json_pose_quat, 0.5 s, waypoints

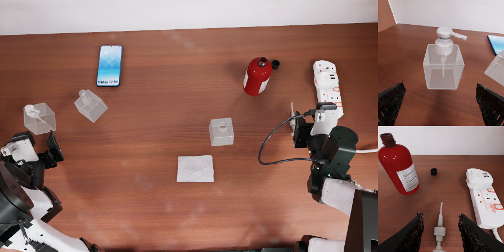R 367 -299 107, 92 1 -38, 1 -100 -1, 41. L 341 453 68, 94 19 -27, 20 -98 0, 85. Camera 12 24 899, 39 0 -92, -3 -100 -1
{"right": {"position": [0.367, -0.299, 0.107], "rotation": [0.005, -0.831, -0.001, -0.556], "gripper": 0.041}, "left": {"position": [0.341, 0.453, 0.068], "rotation": [0.060, -0.793, -0.081, -0.601], "gripper": 0.085}}

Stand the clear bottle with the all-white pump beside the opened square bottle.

{"right": {"position": [0.370, -0.301, 0.120], "rotation": [0.006, -0.824, -0.008, -0.567]}, "left": {"position": [0.342, 0.452, 0.068], "rotation": [0.064, -0.789, -0.092, -0.604]}}
